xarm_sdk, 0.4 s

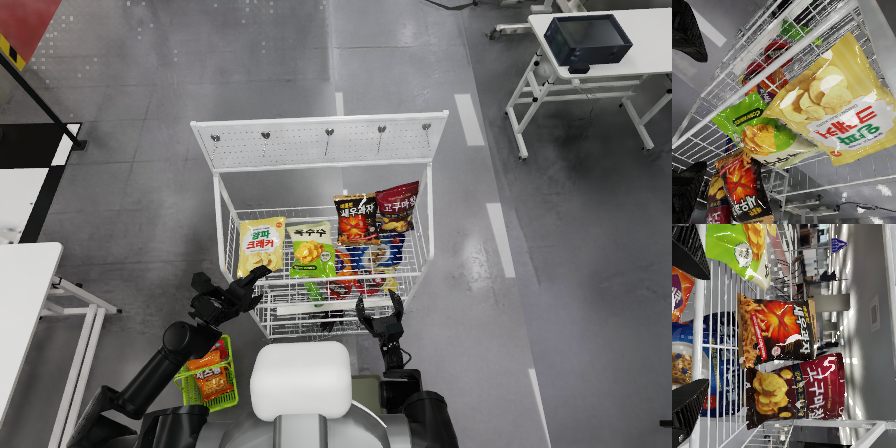R 447 -202 61, 99 15 -8, 14 -99 -6, 94. L 450 140 137, 53 -50 -69, 57 -39 72, 94. Camera 38 -48 1269, 48 -2 -88, -4 -100 1
right.set_servo_cartesian([447.4, -202.3, 61.4, -145.6, -84.3, -26.2])
right.set_gripper_position(850)
left.set_servo_cartesian([449.7, 139.6, 136.8, 133.7, 4.7, 50.9])
left.set_gripper_position(847)

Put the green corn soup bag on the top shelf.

left.set_servo_cartesian([447.9, 143.0, 136.2, 134.0, 4.6, 51.1])
left.set_gripper_position(846)
